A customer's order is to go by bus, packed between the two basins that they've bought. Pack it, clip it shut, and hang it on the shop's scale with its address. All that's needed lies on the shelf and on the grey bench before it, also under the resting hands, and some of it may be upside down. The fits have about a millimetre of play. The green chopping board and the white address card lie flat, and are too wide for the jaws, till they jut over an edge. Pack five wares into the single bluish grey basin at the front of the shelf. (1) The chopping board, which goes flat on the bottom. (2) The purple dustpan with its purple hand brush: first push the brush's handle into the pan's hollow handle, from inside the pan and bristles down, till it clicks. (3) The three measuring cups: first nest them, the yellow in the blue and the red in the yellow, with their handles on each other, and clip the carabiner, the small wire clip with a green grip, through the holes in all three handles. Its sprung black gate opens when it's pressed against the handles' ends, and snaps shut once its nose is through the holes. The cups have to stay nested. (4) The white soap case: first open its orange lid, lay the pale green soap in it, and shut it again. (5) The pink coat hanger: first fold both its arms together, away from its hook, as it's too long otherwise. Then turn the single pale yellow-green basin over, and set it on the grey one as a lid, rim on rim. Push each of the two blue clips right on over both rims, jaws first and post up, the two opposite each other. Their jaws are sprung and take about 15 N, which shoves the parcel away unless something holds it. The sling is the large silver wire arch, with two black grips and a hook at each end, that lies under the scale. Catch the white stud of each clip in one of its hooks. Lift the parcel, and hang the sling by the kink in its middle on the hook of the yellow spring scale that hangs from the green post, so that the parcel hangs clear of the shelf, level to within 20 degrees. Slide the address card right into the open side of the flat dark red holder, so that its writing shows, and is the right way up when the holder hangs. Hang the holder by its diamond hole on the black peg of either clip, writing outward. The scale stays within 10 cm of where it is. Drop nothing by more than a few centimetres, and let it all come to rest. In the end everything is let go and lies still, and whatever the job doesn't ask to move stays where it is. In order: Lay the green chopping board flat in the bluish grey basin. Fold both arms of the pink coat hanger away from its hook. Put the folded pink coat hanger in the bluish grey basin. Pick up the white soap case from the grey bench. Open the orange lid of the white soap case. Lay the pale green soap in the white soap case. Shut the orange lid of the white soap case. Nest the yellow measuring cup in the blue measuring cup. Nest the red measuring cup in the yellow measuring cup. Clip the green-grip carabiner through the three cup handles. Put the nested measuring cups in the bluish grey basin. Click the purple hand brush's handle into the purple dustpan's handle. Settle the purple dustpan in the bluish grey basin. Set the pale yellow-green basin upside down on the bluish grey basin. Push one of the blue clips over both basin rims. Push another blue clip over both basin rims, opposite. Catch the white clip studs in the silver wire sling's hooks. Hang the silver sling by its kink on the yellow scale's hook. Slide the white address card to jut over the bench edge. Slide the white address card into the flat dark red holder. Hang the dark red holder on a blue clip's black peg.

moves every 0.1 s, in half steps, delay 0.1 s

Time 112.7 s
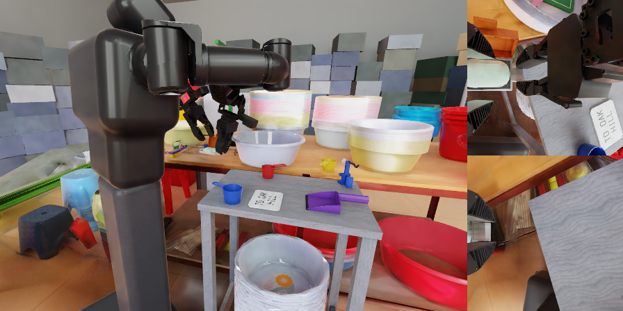C516 R487568497479597515443500418024e530487422 L473553502549585479443513419051e369490539

hold
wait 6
L503494508492498499494
L507486518485498495494
L509484528483496495495
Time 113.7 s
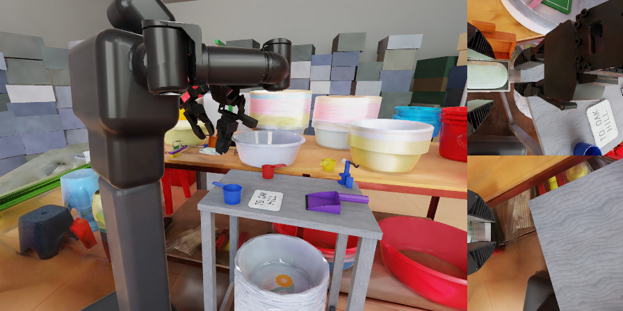C516 R487568497479597515443500418024e530487422 L474551504551583475444510418048e367490539

L507488525482496496500
L504496515487498499500
L504496517488498497481
L505492519484498497481
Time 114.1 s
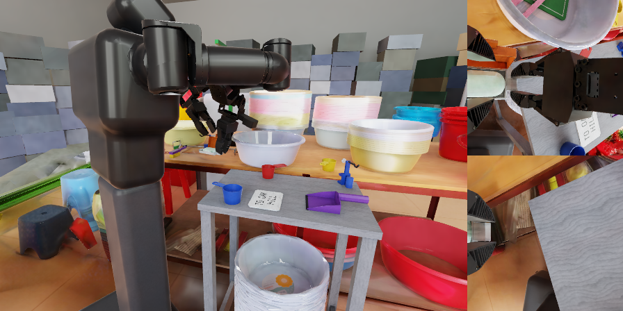C516 R487568497479597515443500418024e530487422 L476548507553578467444503417042e363491538

L503492528482496496485
L504492526483498495494
L500498520488498497500
L501502518489498500492
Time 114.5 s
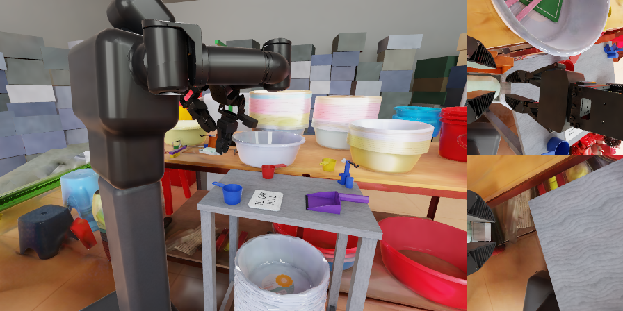C516 R487568497479597515443500418024e530487422 L477546511556572459445495416027e360492537

L504500517487500499492
L505500519486498496494
L502500516488498497500
L499504517490500498500
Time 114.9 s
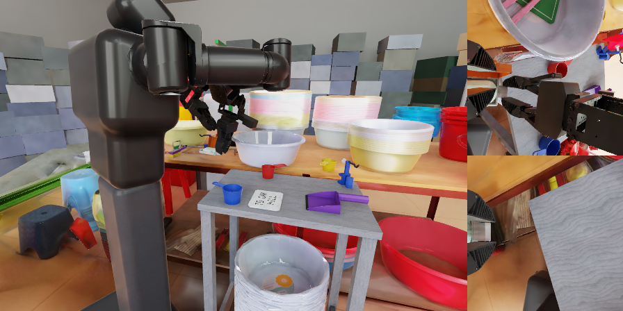C516 R487568497479597515443500418024e530487422 L478545514557567453445489417020e360493537

L502502516490500498500
L501504513492498499500
L500504509492500499500
L499508506492500499500
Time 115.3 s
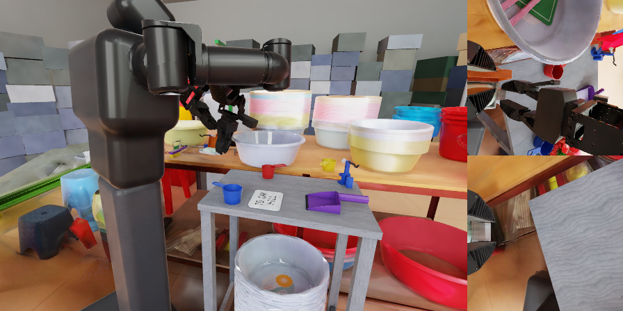C516 R487568497479597515443500418024e530487422 L479544517559563449444486418020e360493537

L500510509492498499500
L501508507492500499500
L501508507494500499500
L502508505494500499500
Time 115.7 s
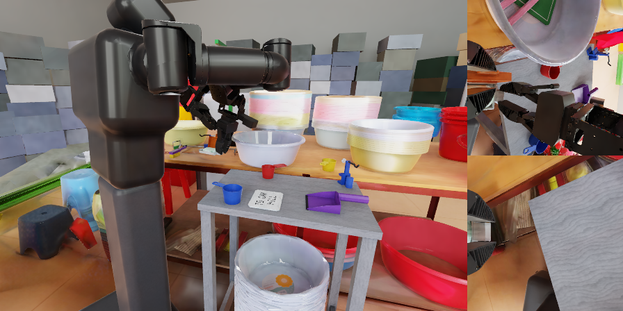C516 R487568497479597515443500418024e530487422 L479545518560560447445483419020e360494537

L500508504494500499500
L500508504494500499500
L500508504494500499500
L502508505494500499500
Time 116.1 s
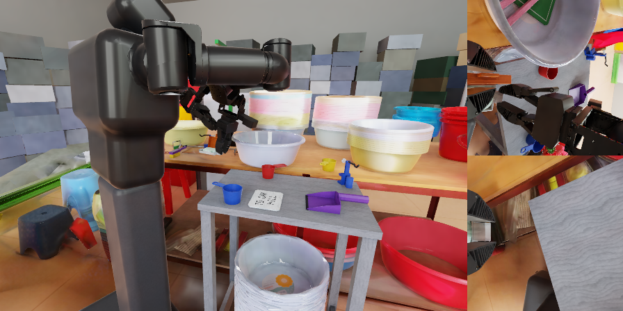C516 R487568497479597515443500418024e530487422 L480545520560557444444480419020e361495537

L502508505494502499500
L500508504494502499500
L500510504494500499500
L501508503
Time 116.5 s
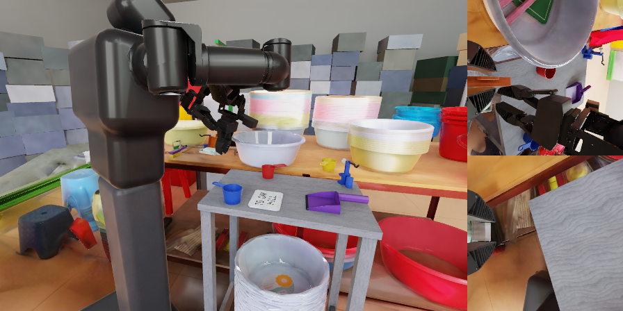C516 R487568497479597515443500418024e530487422 L480546521561554442444478421020e362496537

L500506500
L498504499
L498504499
L498504499
L498504499
L496504498
hold
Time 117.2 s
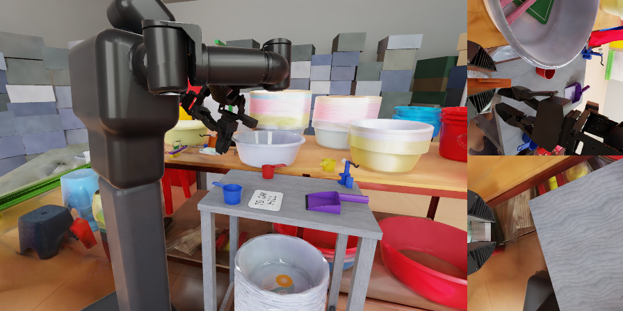C516 R487568497479597515443500418024e530487422 L481546521561554441444477421020e362497537

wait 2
L508508492
L515514487497500501500
L519518482
L510512491
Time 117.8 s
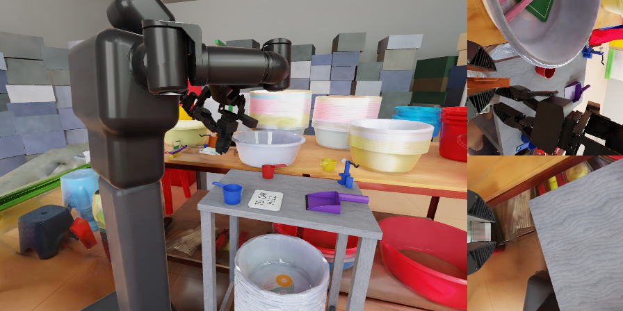C516 R487568497479597515443500418024e530487422 L483549519560553441444476421020e364498537

L511510490499500502492
L516512488499500502492
L509510489500500500482
L501506498500498500485
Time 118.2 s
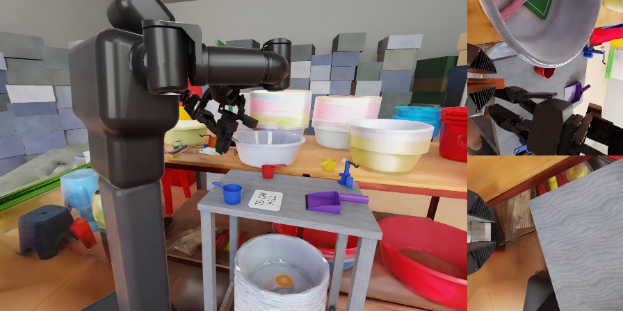C516 R487568497479597515443500418024e530487422 L485551517560553440444475421008e366499538

L500502500500500500492
hold
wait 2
L493498495513498490496
L489496486528498482496
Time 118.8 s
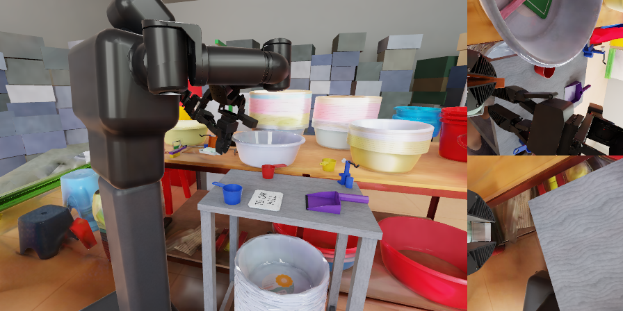C516 R487568497479597515442500418024e530487421 L485550516562554442443480420005e364498537

L485494480530498481496
L483494479530500481496
L482498477531500479495
L482500477529500478495
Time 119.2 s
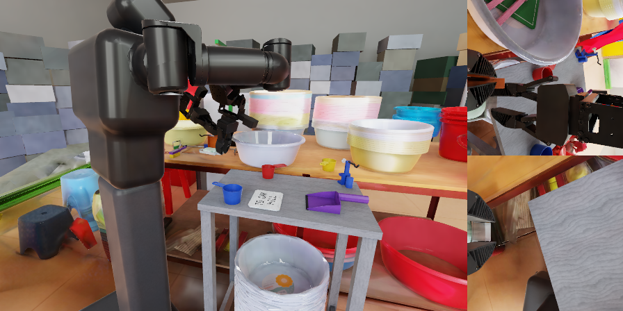C516 R487568497479597515443500418024e530487421 L482549512571555456443509418005e355497534

L482502477529498480495
L482502477529498480495
L482504477529500480495
L482506477529500480495
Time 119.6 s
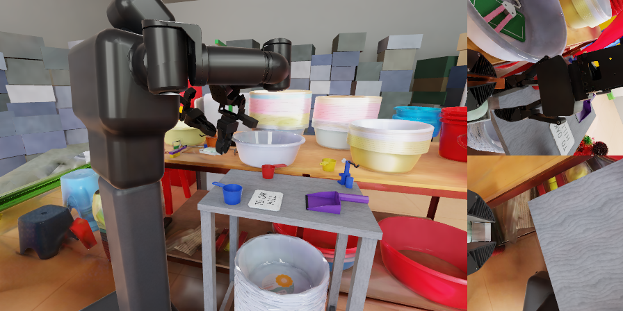C516 R487568497479597515443500418024e530487421 L479549508580551469447536423005e346496530

L484508478529498480495
L484510478529498480495
L484512478529500480495
L484514478529500480495
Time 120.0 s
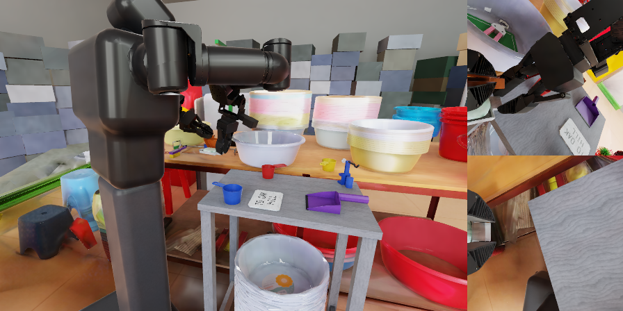C516 R487568497479597515443500418024e530487421 L476550504588543480456561434005e341496527

L486516478529498480495
L485518480528498482495
L487520481528498482495
L487520481528498482495
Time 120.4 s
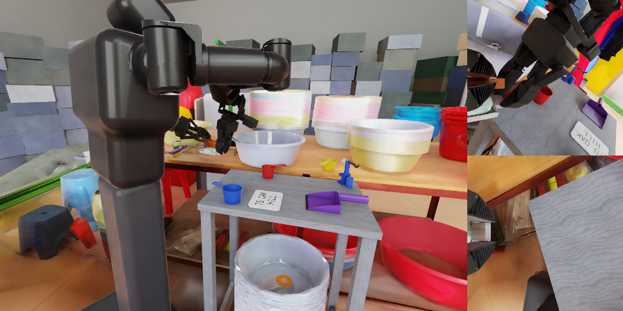C516 R487568497479597515443500418024e530487421 L474553501594532490468580450005e340498526

L488524484529498480495
L489524484529498480495
L491526485528500482495
L492526488528500482495
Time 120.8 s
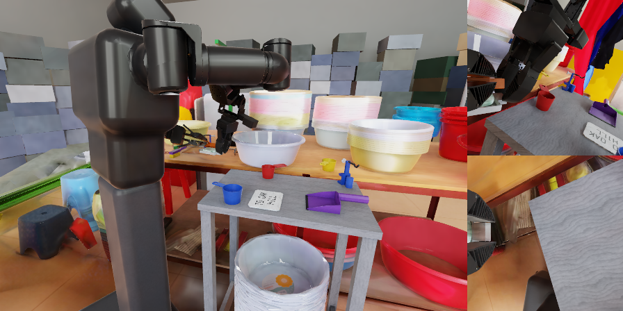C516 R487568497479597515443500418024e530487421 L472557498598518496482594470005e342503526

L493528490529498480495
L493530490529498480495
L494530493528498482495
L496530494528498482495
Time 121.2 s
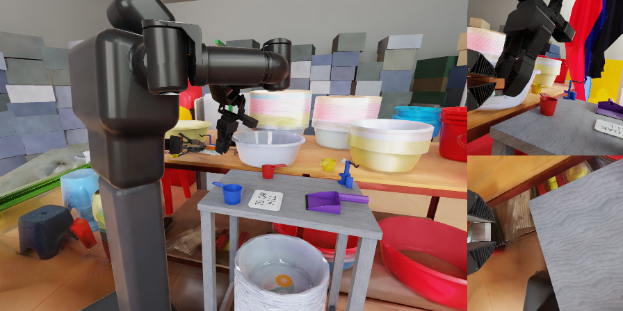C516 R487568497479597515443500418024e530487421 L471561496600502499498600492005e346511526

L497530497528498482495
L497528497527498483495
L498522499518498488495
L498516499505500498521
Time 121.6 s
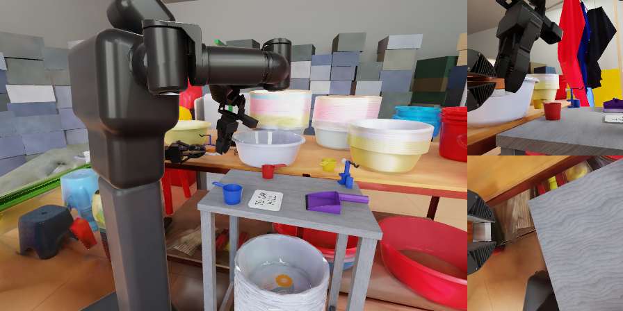C516 R487568496479597515443500418024e530487422 L470565495599488499512599510006e351518526

L499512502501500503521
L499510502500500504517
R505500502 L499502502499500502507
R506500501
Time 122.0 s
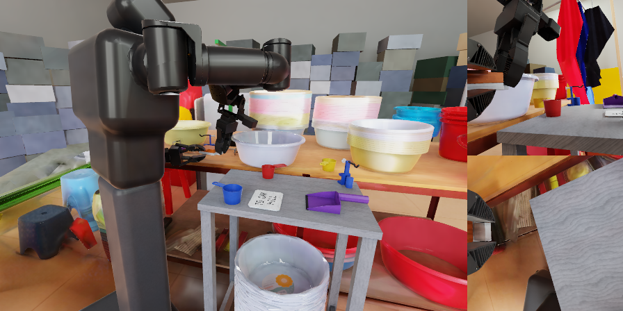C516 R486568496478597515443500418024e530487422 L470567494599490499510599511025e352519526

R506500501
R506500501
R506500501
R506500501 L493498501
R504500502 L487500501
L483502499
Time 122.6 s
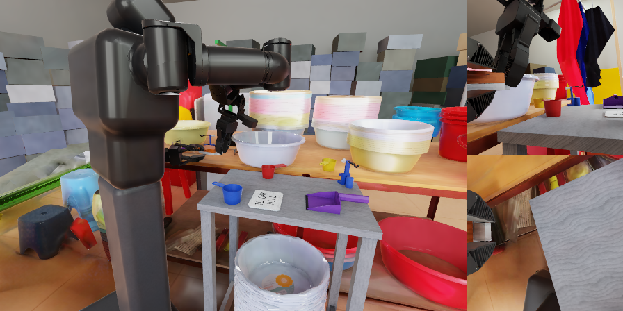C516 R487568496479597515443500418024e530487421 L469566495599490499510599511025e351519526

L483504499
L486504498
L487504499
L487502499
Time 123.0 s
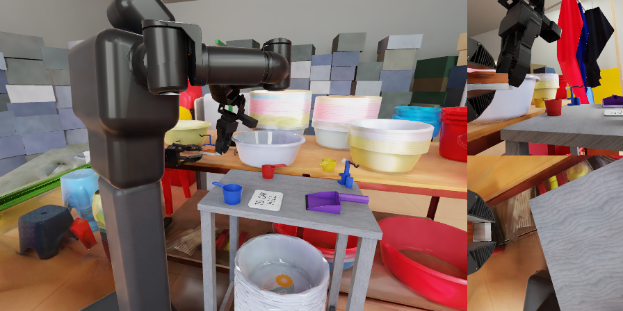C516 R487568496479597515443500418024e530487421 L466567495599490499511599511025e349518525

L490502498
L490502498
L490502498
L490502498
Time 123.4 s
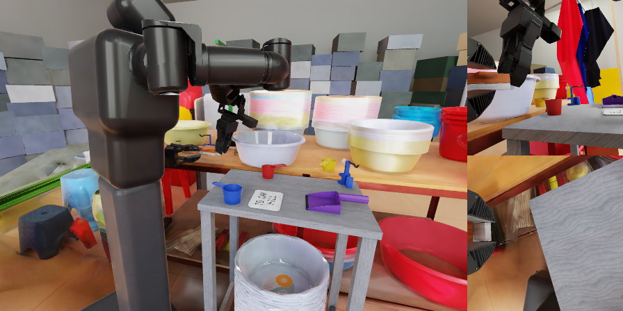C516 R487568496479597515443500418024e530487422 L464567495599490499510599511025e348517525

L490502498
L492502499
L492502499
L492502499
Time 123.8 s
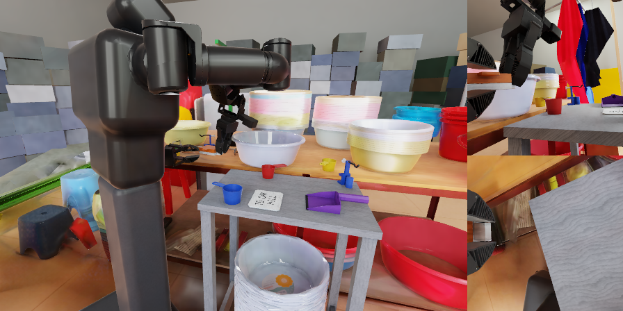C516 R487568496479597515443500418024e530487422 L463567495599490499510599511025e347516525

L490502498
L490502498
L490502498
L492502499
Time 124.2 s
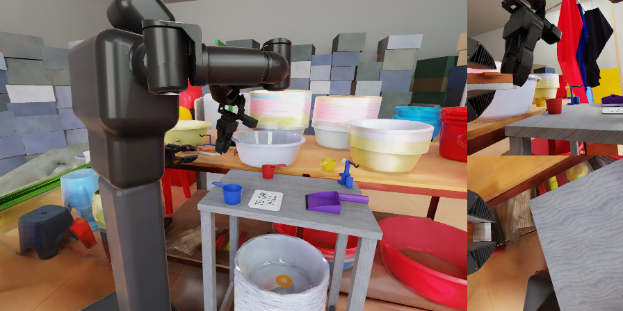C516 R487568496479597515443500418024e530487422 L461567495599490499510599511025e346516525

L495502498
L496502498
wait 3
R531464503505506502490
R560428507512510507490
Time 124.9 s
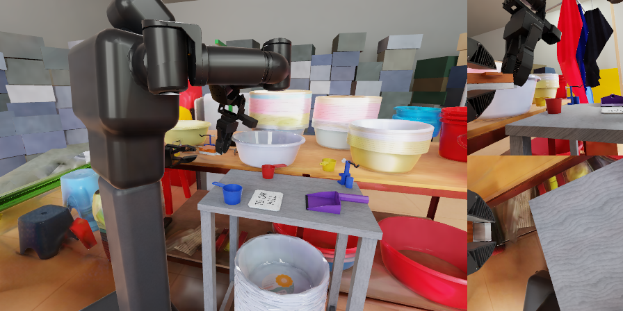C516 R489566496478596516442500419024e531486419 L460567495599490499510599510025e346515525

R579414519514514508490
R579424524513516506490
R577450529511518505490
R567474532507516503490
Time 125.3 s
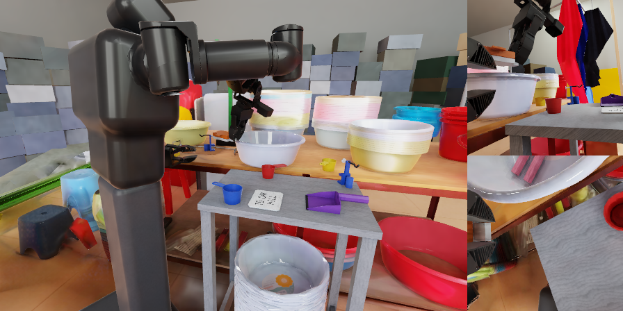C516 R505551501477593528433505426024e535481411 L460568495599490499510599510025e346515525

R561486531505516502490
R539492520504510502490
R537502525501510503490
R548510534499514502490
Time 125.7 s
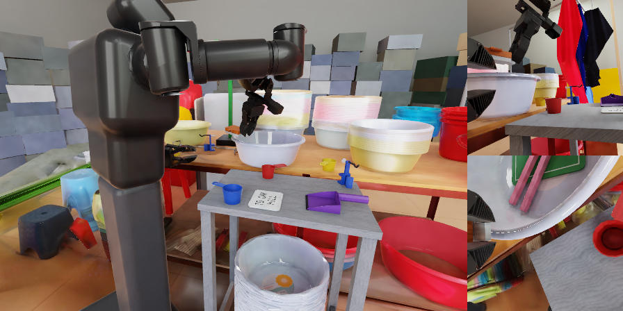C516 R515549507478592532426506433024e534481411 L460568495599490499510599510025e346515525

R557516538499518502490
R533512523501510503490
R524526524500508500490
R527544534496512498490
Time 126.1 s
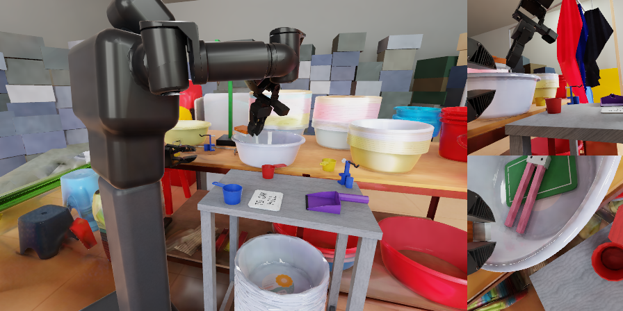C516 R524552514482592535421507440024e532483416 L460568495599490499510599510025e346515525

R528552536496514500490
R518536523497508501490
R512532516498506499490
R507534518498506499490
